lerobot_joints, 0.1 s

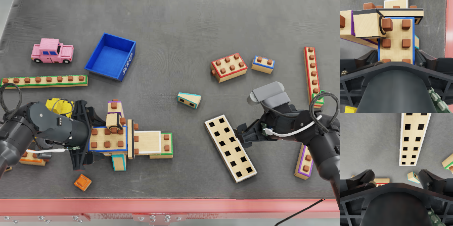R joints -4 76 -55 17 45 -33, 327 -256 132, 45 18 -87, -37 93 0, 83. L joints -8 90 -63 -31 55 -84, 312 136 94, 17 -46 -87, -98 -2 -18, 63. Camera -6 -4 840, 46 -5 -88, -4 -100 3
{"right_j1.pos": -4.0, "right_j2.pos": 76.2, "right_j3.pos": -54.8, "right_j4.pos": 16.7, "right_j5.pos": 45.0, "right_j6.pos": -32.8, "right_grip.pos": 97, "left_j1.pos": -7.5, "left_j2.pos": 89.8, "left_j3.pos": -62.5, "left_j4.pos": -30.6, "left_j5.pos": 55.3, "left_j6.pos": -84.0, "left_grip.pos": 74}

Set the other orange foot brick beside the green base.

{"right_j1.pos": -4.1, "right_j2.pos": 76.4, "right_j3.pos": -55.0, "right_j4.pos": 16.6, "right_j5.pos": 44.7, "right_j6.pos": -32.8, "right_grip.pos": 99, "left_j1.pos": -6.9, "left_j2.pos": 91.3, "left_j3.pos": -63.6, "left_j4.pos": -30.8, "left_j5.pos": 56.3, "left_j6.pos": -82.9, "left_grip.pos": 26}
